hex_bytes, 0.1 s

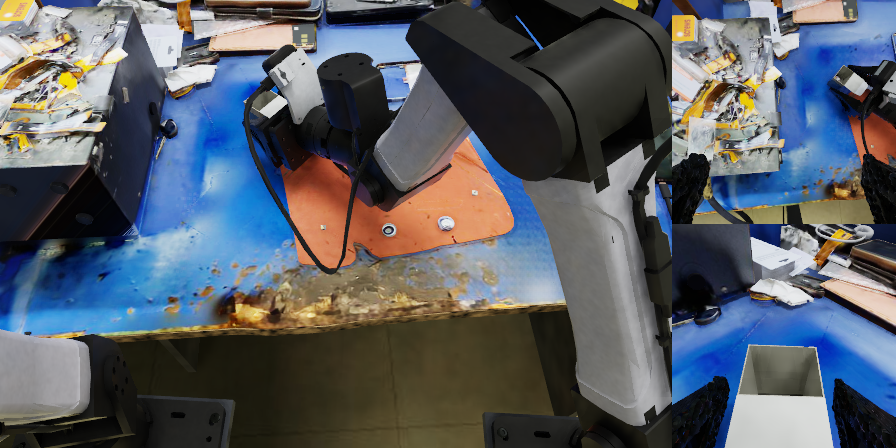R -108 506 496, -72 31 62, 65 -1 76, 66. L -256 227 373, 4 87 49, 100 -1 -5, 94. Camera 545, -3 85 53, 100 3 0

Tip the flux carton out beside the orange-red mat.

8008008008008008005A8800800800800800800000
